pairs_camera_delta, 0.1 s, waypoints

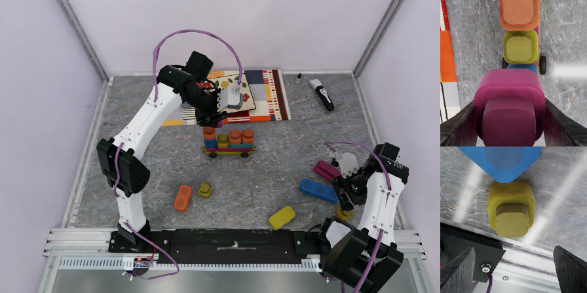R 414 178 871, -3 34 94, 92 -37 17, 57. L -14 -89 887, 60 31 74, -2 93 -37, 42. Camera 951, -3 -49 -87

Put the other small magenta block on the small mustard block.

R: position x=-1 y=-1 z=+0 rotation rx=-0.1 ry=-0.2 rz=+0.0 grip=+1 | L: position x=+23 y=+5 z=+22 rotation rx=-4.6 ry=-3.8 rz=+1.0 grip=-18
